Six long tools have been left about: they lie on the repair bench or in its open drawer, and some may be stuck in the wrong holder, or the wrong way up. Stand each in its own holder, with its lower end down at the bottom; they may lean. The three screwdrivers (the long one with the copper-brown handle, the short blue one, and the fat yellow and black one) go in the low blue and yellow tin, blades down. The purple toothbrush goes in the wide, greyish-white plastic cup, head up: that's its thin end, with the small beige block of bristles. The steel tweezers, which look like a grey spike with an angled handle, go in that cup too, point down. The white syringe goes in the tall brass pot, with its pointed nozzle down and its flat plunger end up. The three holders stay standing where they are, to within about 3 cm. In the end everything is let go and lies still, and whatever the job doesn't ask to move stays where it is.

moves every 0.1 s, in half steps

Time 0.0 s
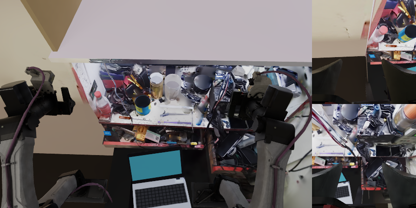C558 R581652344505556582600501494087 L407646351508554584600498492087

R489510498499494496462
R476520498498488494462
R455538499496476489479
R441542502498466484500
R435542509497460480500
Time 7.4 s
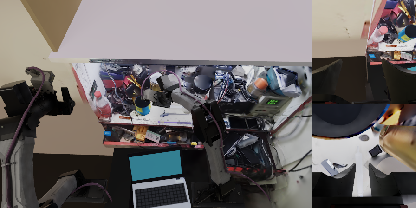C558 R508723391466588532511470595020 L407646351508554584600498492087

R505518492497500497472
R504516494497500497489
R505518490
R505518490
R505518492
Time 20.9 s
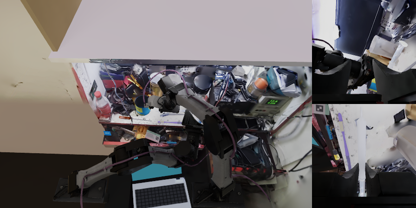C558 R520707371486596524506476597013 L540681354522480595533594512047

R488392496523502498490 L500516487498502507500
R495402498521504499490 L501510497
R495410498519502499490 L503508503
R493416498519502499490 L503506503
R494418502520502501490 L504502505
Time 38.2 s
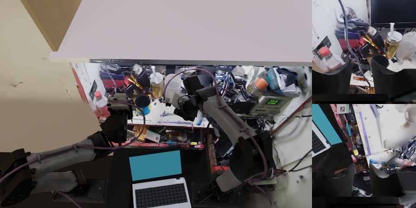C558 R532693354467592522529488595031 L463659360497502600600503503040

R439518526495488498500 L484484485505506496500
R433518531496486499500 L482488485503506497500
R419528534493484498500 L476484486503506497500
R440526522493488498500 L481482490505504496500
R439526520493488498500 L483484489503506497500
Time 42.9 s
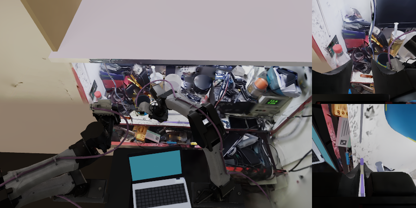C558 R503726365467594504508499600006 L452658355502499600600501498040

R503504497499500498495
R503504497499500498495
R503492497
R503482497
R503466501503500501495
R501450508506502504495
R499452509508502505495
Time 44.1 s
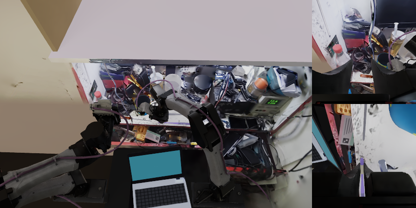C558 R504726363469595502509501600006 L452658355502499600600501498040

R495456515508500505495
R497468514508500505495
R497480514506500504495
R496488512
R495492510
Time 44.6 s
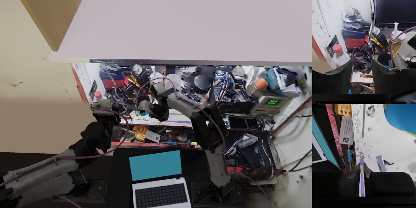C558 R503721364467594505509498600006 L452658355502499600600501498040

R495494508
R496496506
R498498505
R499498503
hold
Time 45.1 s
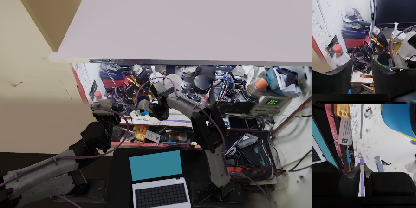C558 R503721365466594506509497600006 L452658355502499600600501498040

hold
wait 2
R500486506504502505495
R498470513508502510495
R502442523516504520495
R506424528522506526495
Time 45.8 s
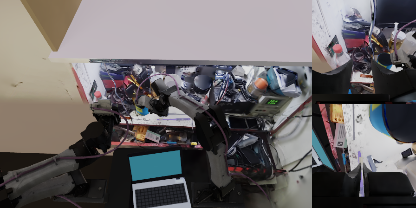C558 R501713370459590515511488599002 L452658355502499600600501498040

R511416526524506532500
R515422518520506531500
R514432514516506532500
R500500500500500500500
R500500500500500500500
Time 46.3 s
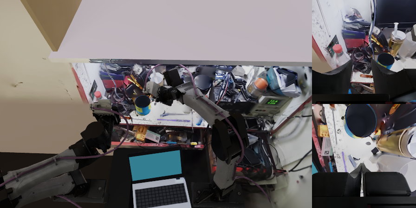C558 R503693378444575534518471594000 L452658355502499600600501498040

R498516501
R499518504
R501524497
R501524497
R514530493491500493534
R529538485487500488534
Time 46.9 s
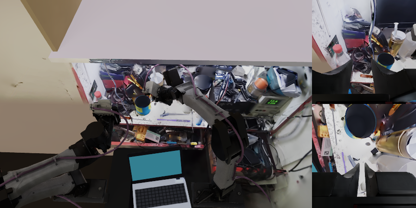C558 R502693377444576534518471594022 L452658355502499600600501498040

R549548476479498482523
R565554474475498479500
R576556474475498477500
R575556477475496477500
R561552480478494480500
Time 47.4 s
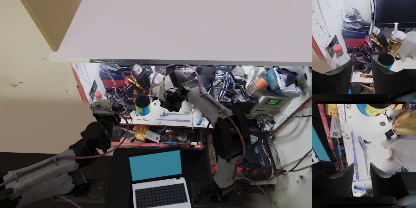C558 R516699370454587520514485598034 L452658355502499600600501498040

R561558482478494480500
R564562477475494477500
R558560479477494479500
R545566488483494483500
R533566492486494486500
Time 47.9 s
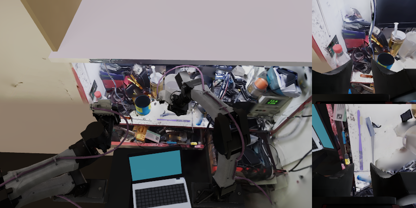C558 R525705367462592510510494599034 L452658355502499600600501498040

R531570486484496487500
R530572483482498485500
R525572480483500487500
R518570480483500489500
R516568479486500490500
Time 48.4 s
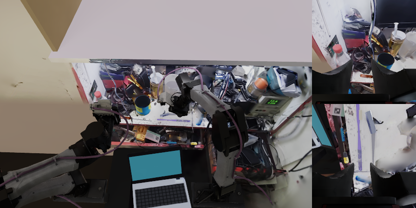C558 R527710368464593508509495599034 L452658355502499600600501498040

R513566478486500492500
R514566476485500493500
R514566476484500491500
R513562476484500491500
R513558476485500493500
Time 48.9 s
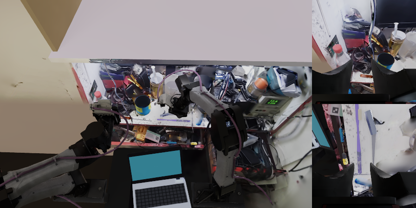C558 R527713368464593508509495599034 L452658355502499600600501498040

R514552476486500492500
R514548476486500492500
R514546476485500493500
R513546476486500492500
R511540479487500494500
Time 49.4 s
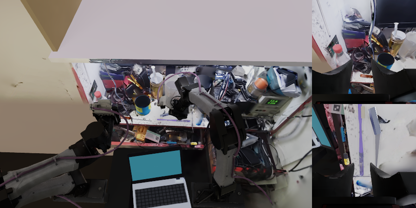C558 R528717366466594504509499600034 L452658355502499600600501498040

R510524486492500495500
R505508496
hold
hold
hold
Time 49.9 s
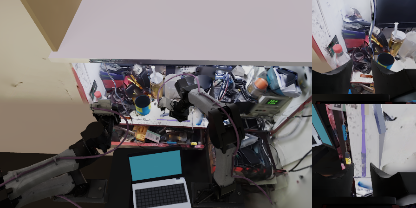C558 R529719365468595502509501600034 L452658355502499600600501498040

R496518501501500502500
R491536505503500503500
R491546503
R490546497
R492528496
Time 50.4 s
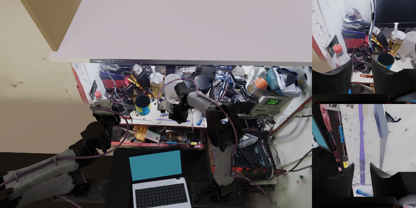C558 R529726366467594503509500600034 L452658355502499600600501498040

R493512498
R493506498
R493506498
R493506498501502502490
R493506498501502502490
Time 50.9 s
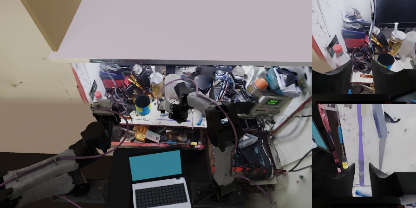C558 R529726367467594504509498600028 L452658355502499600600501498040

R494506496499502503470
R497506492496500501476
R495504491496500501491
R495504491496500501492
R497504492496500501492
R497504492496500501492
R495482491497500503492 L511504500498502494500
R490462491498502507492 L519508499498506488500
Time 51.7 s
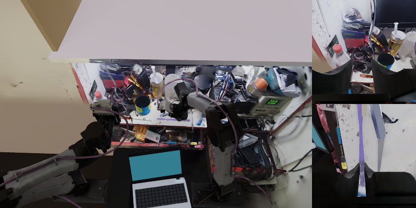C558 R529726367467594504509499600009 L452658355502500600600500498040

R474438493501502521492 L536514500496510476500
R455416499507504536492 L552522498495516468500
R437398504512504551492 L568528499494520460500
R429390505514504561492 L579528495494524455500
R428394501513504564492 L583530493493526451500
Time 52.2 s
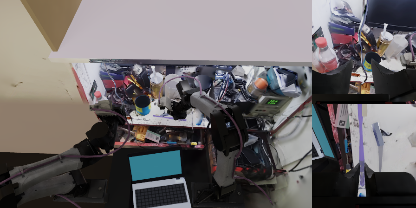C558 R522718365452587506510499599009 L458661355507501600598482493040

R430402496508502563492 L582532491491528452500
R429402492504500564492 L583530489490528450500
R431400491504500564492 L585530488488530451500
R435394490503498565492 L583528489488528451500
R439392486500496564492 L581528489487528454500
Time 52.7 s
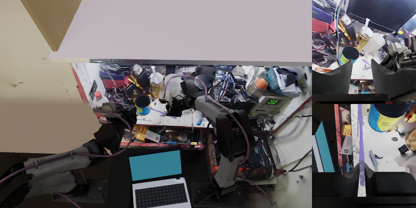C558 R509706367422561512513497599009 L472666355522501597585450481040

R457410486498496548492 L562522490490522467500
R466418483497494539492 L554518502490518474500
R470422488500494536492 L549512512494516479500
R473422491502496535492 L549510518495514481500
R481428488500496530492 L542500516496512484500
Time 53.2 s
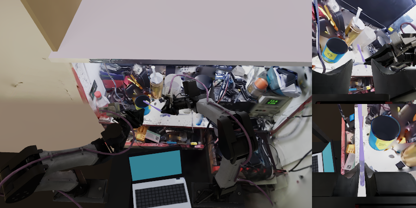C558 R503699367410542511512500599009 L479672356530503595575438478040

R489438487499496520492 L535486519499510485500
R494446489500496513492 L529474521503508486500
R495450493503498509492 L528472524505506490500
R497452497505498509492 L527476522504506492500
R497452499507498508492 L525476523504504494500
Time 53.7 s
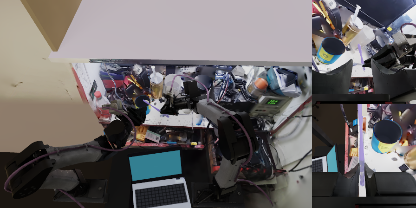C558 R502697365408539509512504599009 L482672359532503595573436477040

R497452499507498508492 L523476521504504494500
R497458499507498506492 L521476518504504494500
R498472501506498504492 L520476514504504494500
R499486503 L519476510504504494500
R499494504 L518478508504504494500
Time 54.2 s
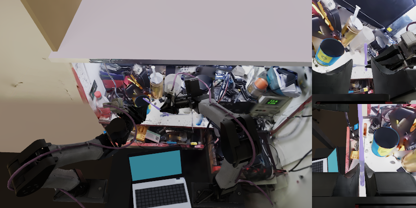C558 R502692364407536509510502599009 L482672361532503595573436477040

R498494505 L518478508504504494500
R498494505 L518478508504504494500
R500494506 L513484506
R499496504 L507490502
R499498503 L503496501
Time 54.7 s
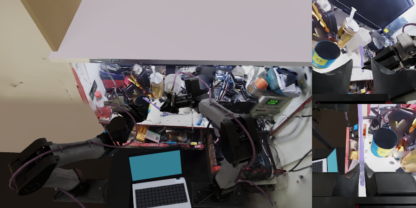C558 R502692365407536509510502599009 L484670362534501594571434475040

hold
hold
hold
L501500515
L504500528499502498500
L507502538
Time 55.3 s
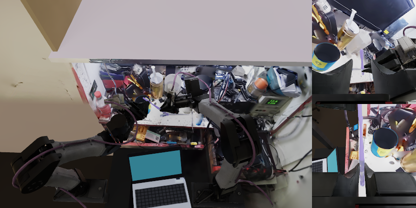C558 R502692365407536509510502599009 L485669365534500594571434475040

L512502538
L515500531
L513500525
L509500514
L507502506
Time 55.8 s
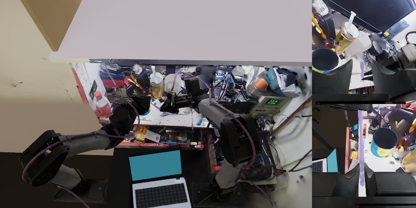C558 R502692365407536509510502599009 L487670371535500594570433474040

L503502501500502500490
L502502499500502500490
L500502500500502500484
L499502498500500500490
L499502498500500500473
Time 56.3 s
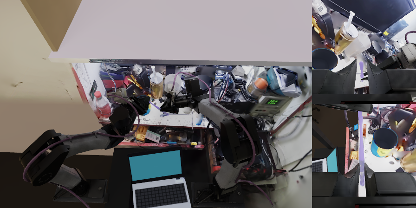C558 R502692365407536509510502599009 L487669371535500594570433474014

L499502498500500500479
L499504498500500500492
L501502497500500500493
L501502497500500500493
L501502497500500500493
R500500500500500500526
R500500500500500500526
R500500500498500501519
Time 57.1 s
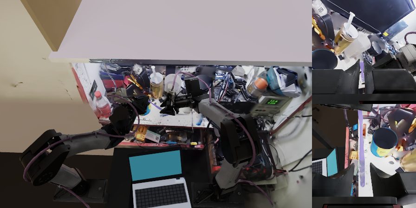C558 R502692365407536509511501599034 L487669372535499594569433473007

L497506499
L497506499
L497506499
R510496498 L497506499
R523492498 L497506499
R541486496 L497506499
R552476496 L497504499
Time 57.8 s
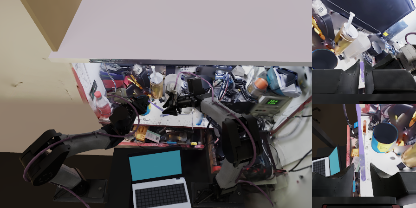C558 R507692365408538509513506599034 L487669372535499594569433473007

R547458477511502500500 L508490510501500504494
R538444458515506501500 L518474521505502507494
R530444438513510500506 L533452537508502510494
R533466428501516497506 L544426550513502512494
R534488434494520496500 L545418552517504511494
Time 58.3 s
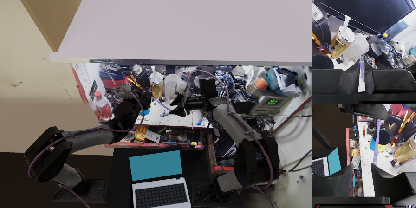C558 R513677356408534519517493598040 L492664377535499594572436472007

R543500450489522498500 L540420556517504513494
R550504462489522500500 L537426559516506515494
R556508467488522502500 L538426563515506518494
R542516470486516503500 L530438547514506514494
R542518476484514504500 L529440551516506513494
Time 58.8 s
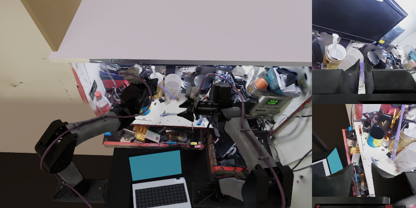C558 R523671351411532531530491595040 L499653387537495593576444467007

R548520480485512505500 L530442559514508516494
R557516481486512509500 L534438571515508518494
R539516479488506509500 L527448550514508514494
R517518481489500506500 L530458553514510516494
R499524481491496503500 L536468563513510523494
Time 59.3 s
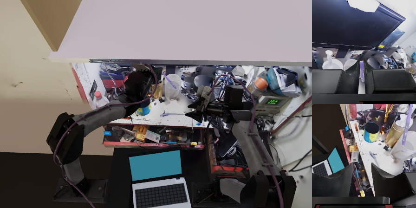C558 R531669350412530537538496592040 L505646399541494591579452461007

R499526485492496503500 L533474562513510523494
R500526487492498503500 L538498556510512528494
R500526487492498503500 L543514553508514533494
R498520490494498502500 L537514542508512529494
R498510494 L538528533507512530494
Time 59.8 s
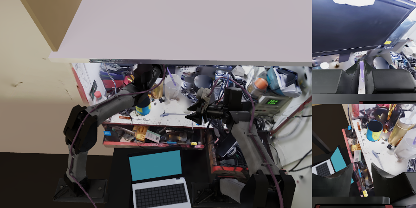C558 R531672348412530536537499593040 L513652409547501588583467456007

R499506498 L541536530503514533494
L542536527503514533494
L545546524503514533494
L545548520503516533494
L545546518503514531494
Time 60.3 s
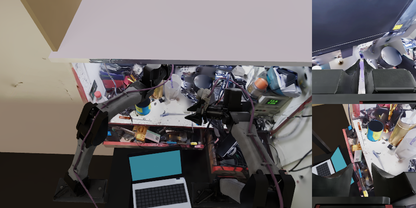C558 R531672348411530535537499593040 L520666415551515585586483451007

L547546513504514528494
L550546507504516524494
L549540501503514520494
L542534499502512518494
L536522500504510511494
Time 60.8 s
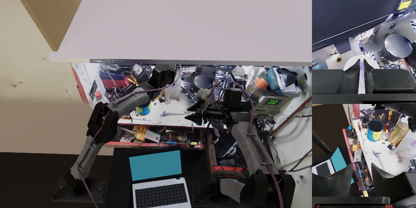C558 R531672348411530535537499593040 L527679416553525581584494446007

L532510501505508509494
L523500500506506504494
L517492500505506502494
L513486500505506502540
L513486500505504502540
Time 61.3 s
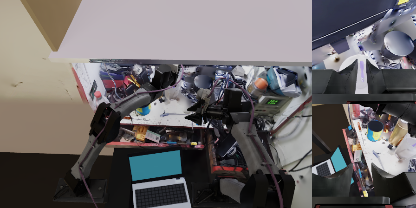C558 R531672348411530535537499593040 L529682416554526580584496445031

L513486500504504501531
L513486500504504501500
L510490498
L508498497
L504504499
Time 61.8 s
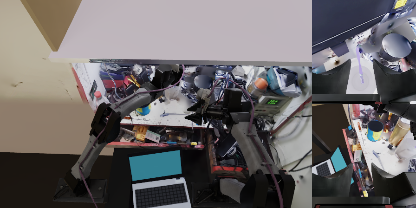C558 R531672348411530535537499593040 L530679416555524580583497444048

L502504499
L496484495
L491460488
L487428481
L482392475505500496500
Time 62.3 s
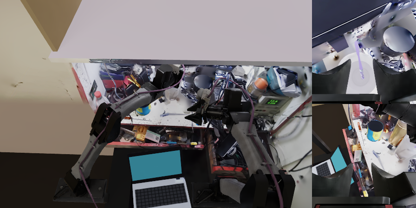C558 R531672348411530535537499593040 L529684414554532578583498444048

L482370475510500492500
L464350466514498486492
L445356454512496487492
L434388447507494491494
L426422448506494493500
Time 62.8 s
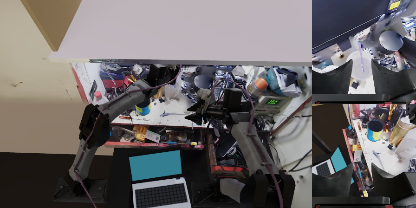C558 R531672348411530535537499593040 L523667407555528579582498443040

L419452449503492497500
L412466447500490500500
L432462461501492497500
R494504500499498496505 L427454465504490494500
R487508500499498492505 L415458461505488496500
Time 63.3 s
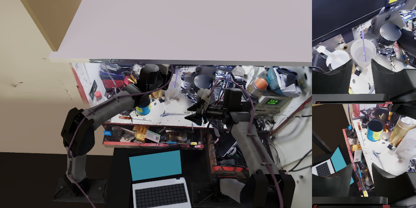C558 R531673348411531535537499593043 L513666397554531578582498443040

R483510500500496487500 L402464453503488497500
R485506501502496489500 L421462469505488496500
R477508508504494482500 L421462469504488494500
R469510514506492475500 L414472463503488497500
R466508517507490474500 L411478460501488497500
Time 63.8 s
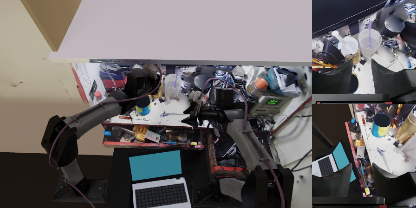C558 R526678347413540529532500595044 L500664389551532580584499446040

R469512531510488469500 L408470459503488497500
R468520540508484463500 L405472456505490496500
R473514537510488469500 L421480465503490497500
R476520545513484465500 L422484467503492497500
R474522550510480462500 L417490466501492497500
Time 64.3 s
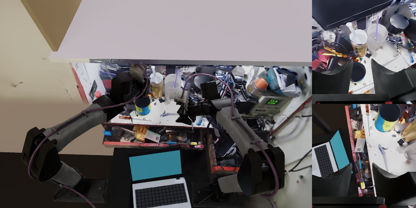C558 R521684350419555520522497597044 L489660383549530582586499449040

R468530563510474458500 L412494464499492498500
R468536565511474455500 L416490463501494497500
R471536566514472457500 L425494464
R471536566512470457500 L430500466
R471538566511470455500 L437504468499498498500
